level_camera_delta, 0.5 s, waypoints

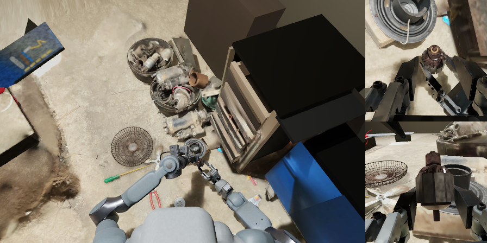R 77 1350 388, -63 13 77, 77 -3 63, 42. L 43 1276 390, 41 84 36, 89 -45 2, 42. Camera 1521, -2 90 44, 100 2 0

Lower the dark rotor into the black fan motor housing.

R498496502501500501486 L520543512499500500499
